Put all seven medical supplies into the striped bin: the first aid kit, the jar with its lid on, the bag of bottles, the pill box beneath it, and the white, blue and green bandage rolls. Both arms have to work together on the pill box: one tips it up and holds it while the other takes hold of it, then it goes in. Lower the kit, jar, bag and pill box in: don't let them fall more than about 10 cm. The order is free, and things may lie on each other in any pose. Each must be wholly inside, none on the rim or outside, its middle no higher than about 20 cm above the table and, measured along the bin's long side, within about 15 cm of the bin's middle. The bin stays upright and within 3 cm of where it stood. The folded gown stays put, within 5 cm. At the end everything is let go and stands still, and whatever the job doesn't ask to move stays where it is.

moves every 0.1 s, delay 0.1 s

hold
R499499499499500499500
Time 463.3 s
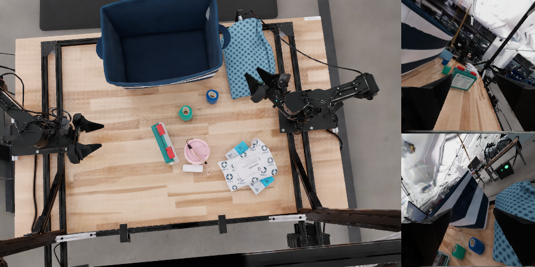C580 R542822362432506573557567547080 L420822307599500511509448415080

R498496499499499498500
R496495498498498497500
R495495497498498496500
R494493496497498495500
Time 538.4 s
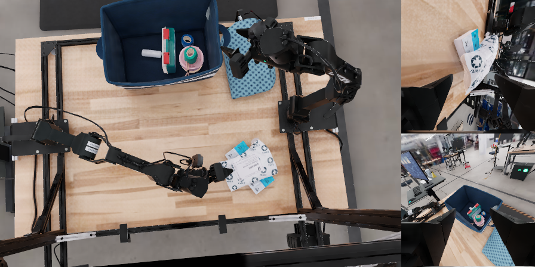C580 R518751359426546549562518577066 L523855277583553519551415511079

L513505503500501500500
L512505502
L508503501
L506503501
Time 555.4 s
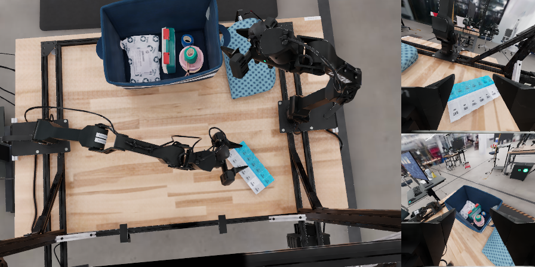C580 R518751359426546549562518577066 L539843290593534512519483403071

L497528471512511502500
L497522477509509502500
L498517483507506501500
L499508490505503500500
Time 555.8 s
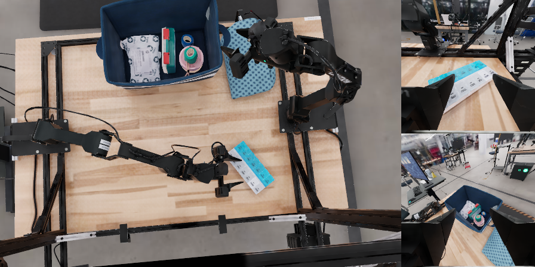C580 R518751359426546549562518577066 L537854279593536504504498400071

L500503496
hold
hold
hold
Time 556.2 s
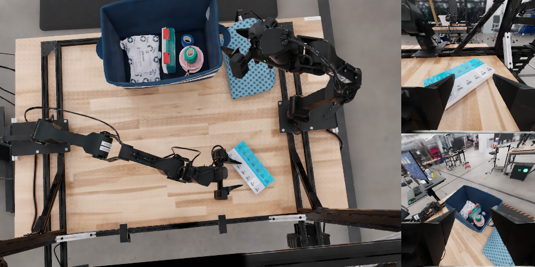C580 R518751359426546549562518577066 L537855277593535503503501400071

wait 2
R499501498
R498506493497500501500
R498513486494498501500
R497519481491498502500
R497525475489497503500
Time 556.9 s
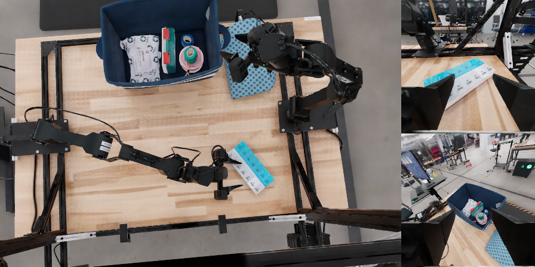C580 R518755355425548545560522577066 L537855277593536503503502400071

R499530470487496503500
R501535467486496503500
R503539466486496502500
R505542466486496501500
